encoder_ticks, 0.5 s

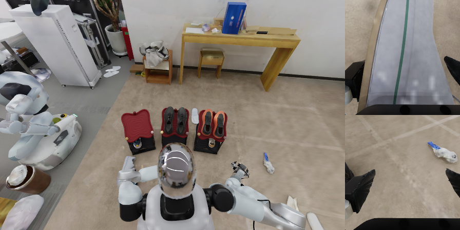R joints -119 23 37 114 77 29 53, 295 -596 329, 62 -63 -47, -71 -70 0, 93. L joints 23 -69 62 -69 -21 21 29, 273 -75 45, -13 -49 -86, -99 5 12, 92. Camera -128 24 1557, 64 -4 -77, -7 -100 0
696,2314,2463,3347,2923,2375,2652,93,2305,1267,2756,1266,1810,2288,2381,92

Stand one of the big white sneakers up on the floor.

696,2314,2463,3347,2923,2375,2652,94,2304,1260,2762,1276,1804,2283,2374,41
